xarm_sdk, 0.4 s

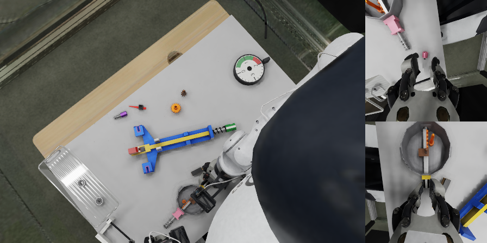R 144 21 18, -3 46 -89, 99 11 3, 16. L 83 246 39, -8 -31 -95, -96 27 0, 31. Camera 189 84 1082, 14 -12 -98, -63 -78 0
right.set_servo_cartesian([144.2, 21.3, 18.1, 178.1, -27.4, 97.4])
right.set_gripper_position(110)
left.set_servo_cartesian([83.1, 246.0, 38.5, -179.8, -18.8, -105.5])
left.set_gripper_position(218)

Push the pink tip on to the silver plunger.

right.set_servo_cartesian([144.0, 21.3, 18.2, 178.2, -27.3, 97.4])
right.set_gripper_position(5)
left.set_servo_cartesian([82.7, 241.0, 22.6, -179.9, -18.8, -108.0])
left.set_gripper_position(222)
